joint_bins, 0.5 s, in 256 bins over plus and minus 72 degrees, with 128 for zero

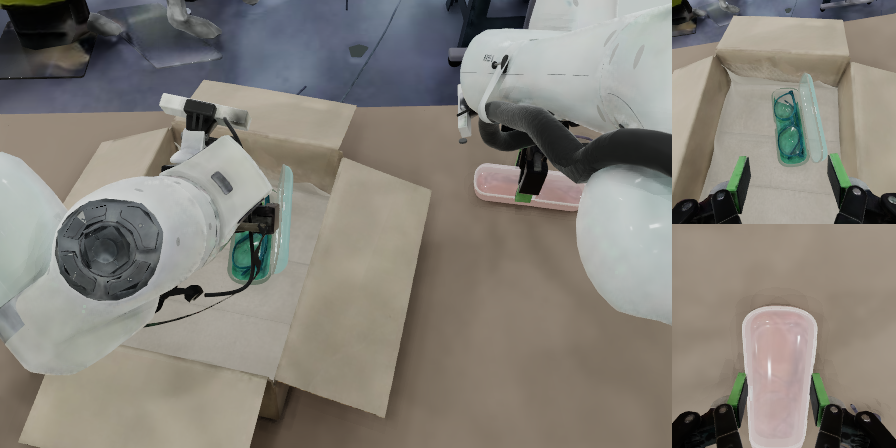R joints 30 20 -29 -111 12 130 -82, 615 -369 27, 0 0 -100, 99 -17 0, 59. L joints 18 -33 -63 -144 5 165 -48, 432 30 189, 70 -8 -71, -11 -99 0, 71. Camera -99 -88 826, 62 -1 -78, -1 -100 0

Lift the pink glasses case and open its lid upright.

129 120 127 132 123 117 131 55 128 128 128 128 128 128 128 210
